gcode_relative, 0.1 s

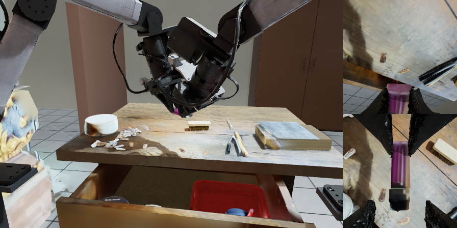R 190 -36 121, 61 30 -73, 64 -74 22, 49. L 247 10 110, -10 -35 -93, 66 -72 20, 21. Camera -409 -67 287, 95 12 -29, 13 -99 0

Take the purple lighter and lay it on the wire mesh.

T1 G91 G1 X1.8 Y1.1 Z-1.9 A0.1 B0.0 C-0.4 S49.5
T2 G91 G1 X0.0 Y0.0 Z0.0 A0.0 B0.0 C0.0 S8.5
